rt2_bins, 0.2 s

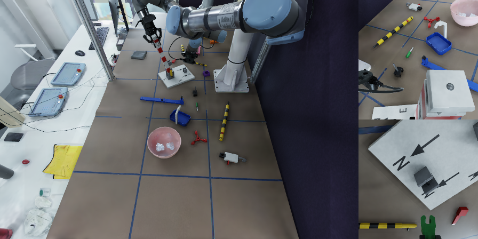R 348 -120 131, 14 -54 -83, 98 -7 21, 16. L 560 2 320, -41 47 -78, 86 50 -15, 34. Camera 360 1117 1016, 3 -58 -82, -100 -4 -2

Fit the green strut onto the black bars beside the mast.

0 131 136 124 126 139 159 255 128 128 128 128 128 128 154
